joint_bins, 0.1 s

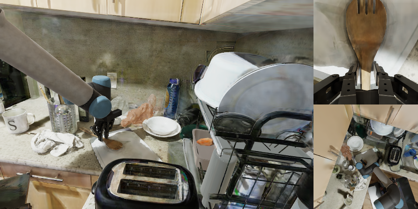R joints -164 -62 107 -135 -90 79, 515 290 33, -1 0 -100, -89 -46 1, 26. Camera 352 -403 519, 51 77 -39, 85 -51 10

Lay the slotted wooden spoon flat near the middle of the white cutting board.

123 126 127 132 128 123 0
